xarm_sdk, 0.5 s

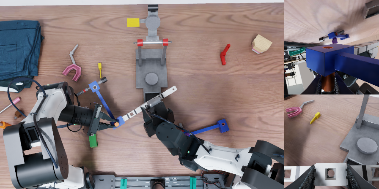R 256 37 104, 80 48 -37, 52 -86 0, 34. L 197 147 110, -11 -86 -49, 93 -27 26, 13. Camera 22 55 891, 33 0 -94, -1 -100 0
right.set_servo_cartesian([255.5, 37.4, 103.7, 179.7, -68.2, 31.4])
right.set_gripper_position(316)
left.set_servo_cartesian([197.0, 147.3, 109.6, 151.8, 56.1, 49.7])
left.set_gripper_position(124)

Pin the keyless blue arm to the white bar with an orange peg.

right.set_servo_cartesian([256.2, 36.5, 104.4, 180.0, -68.3, 31.6])
right.set_gripper_position(0)
left.set_servo_cartesian([197.5, 146.5, 105.7, 150.6, 57.2, 49.0])
left.set_gripper_position(65)
